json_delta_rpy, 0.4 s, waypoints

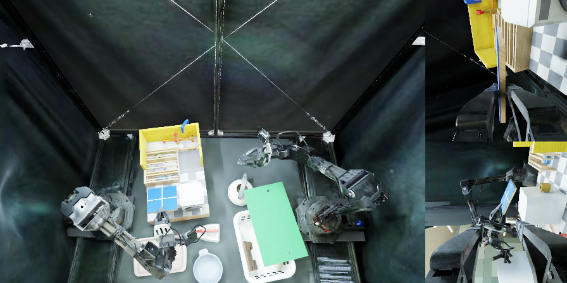R 177 -98 279, -17 99 0, 1 0 -100, 39. L -19 200 252, 92 14 -37, -37 -5 -93, 8. Camera -218 11 1244, 44 0 -90, 2 -100 0

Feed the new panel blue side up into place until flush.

{"right": {"position": {"x": 0.0, "y": 0.0, "z": 0.1}, "rotation": {"roll": 0.0, "pitch": -0.1, "yaw": 0.0}}, "left": {"position": {"x": 33.1, "y": -44.1, "z": 35.9}, "rotation": {"roll": 0.5, "pitch": -8.0, "yaw": 0.0}, "grip": 0.00}}
